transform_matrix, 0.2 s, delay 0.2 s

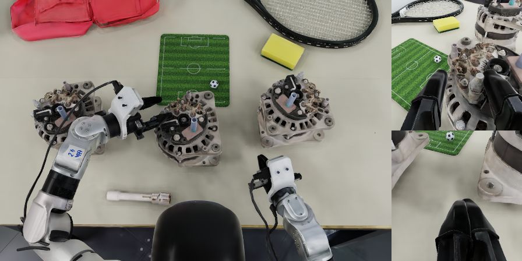R 295 -141 61, 87 32 -38, 35 -94 -1, 0. L 375 85 171, 50 -82 -30, -85 -52 2, 32. Camera 5 2 921, 39 1 -92, 1 -100 -1
right matrix: 0.355 0.348 0.868 0.295 0.127 -0.937 0.325 -0.141 0.926 -0.005 -0.377 0.061; gripper: 0.000
left matrix: 0.175 -0.851 0.495 0.375 -0.240 -0.525 -0.817 0.085 0.955 0.024 -0.296 0.171; gripper: 0.032

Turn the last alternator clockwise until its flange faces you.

right matrix: 0.355 0.381 0.854 0.296 0.151 -0.925 0.350 -0.085 0.923 0.004 -0.385 0.067
left matrix: 0.242 -0.659 0.712 0.340 -0.194 -0.752 -0.630 0.134 0.951 0.014 -0.310 0.176; gripper: 0.013
